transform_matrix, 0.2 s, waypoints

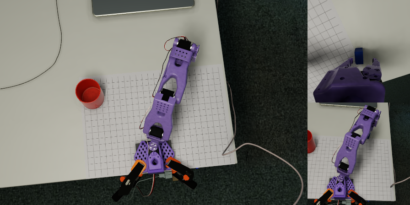R 232 -108 44, -1 -3 -100, 92 -39 0, 42. Camera -105 12 1219, 19 -2 -98, -10 -99 0
matrix: 0.389 0.921 -0.008 0.232 0.921 -0.389 -0.030 -0.108 -0.030 0.005 -1.000 0.044; gripper: 0.042

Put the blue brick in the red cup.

matrix: 0.389 0.921 -0.007 0.234 0.921 -0.389 -0.030 -0.104 -0.030 0.005 -1.000 0.037
